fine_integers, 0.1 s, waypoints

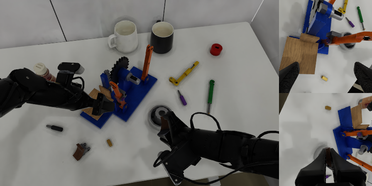R 216 -64 127, 44 47 -77, 64 43 63, 7. L 323 110 135, 20 -58 -79, -47 -76 44, 100. Camera 24 15 687, 50 -4 -86, -8 -100 0
21591,-6444,12695,12459,24908,9660,694,32263,10974,13546,24811,-5504,4532,9980

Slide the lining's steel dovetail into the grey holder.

22165,-6228,12640,14978,23899,11332,0,32263,11003,13542,24795,-5513,4497,9980
